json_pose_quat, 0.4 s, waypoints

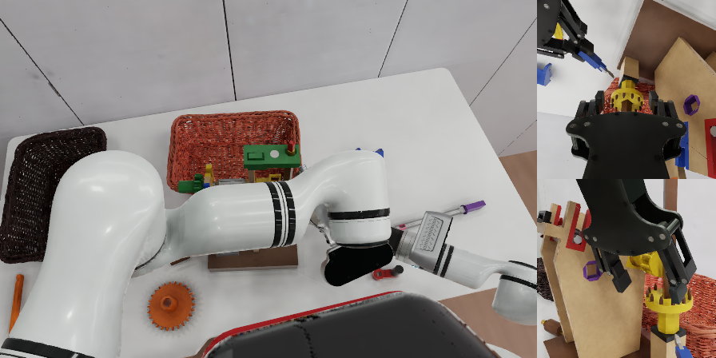R 336 -136 108, 63 74 -26, 76 -65 0, 9. L 356 -67 169, 41 2 -91, -18 98 -6, 59. Camera 112 38 792, 44 -10 -89, -21 -98 0
{"right": {"position": [0.336, -0.136, 0.108], "rotation": [0.254, -0.720, -0.335, -0.552], "gripper": 0.009}, "left": {"position": [0.356, -0.067, 0.169], "rotation": [0.208, -0.094, 0.974, -0.011], "gripper": 0.059}}

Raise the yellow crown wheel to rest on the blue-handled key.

{"right": {"gripper": 0.000}, "left": {"position": [0.364, -0.064, 0.161], "rotation": [0.256, -0.046, 0.966, 0.008]}}
